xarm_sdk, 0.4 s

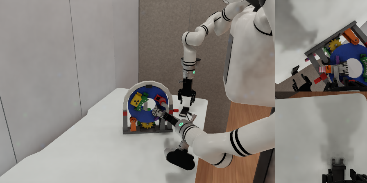R 225 -282 53, -1 -5 -100, -100 10 0, 45. L 253 26 121, 51 -84 -21, 78 35 51, 20. Camera 117 763 515, 32 -88 -37, -94 -34 0
right.set_servo_cartesian([224.9, -282.0, 52.8, 179.9, -3.0, -95.5])
right.set_gripper_position(614)
left.set_servo_cartesian([253.3, 26.5, 120.9, 112.0, 56.3, 49.7])
left.set_gripper_position(276)

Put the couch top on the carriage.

right.set_servo_cartesian([224.4, -282.0, 21.8, 179.9, -3.0, -95.9])
right.set_gripper_position(621)
left.set_servo_cartesian([253.3, 26.5, 120.9, 112.1, 56.3, 49.8])
left.set_gripper_position(262)
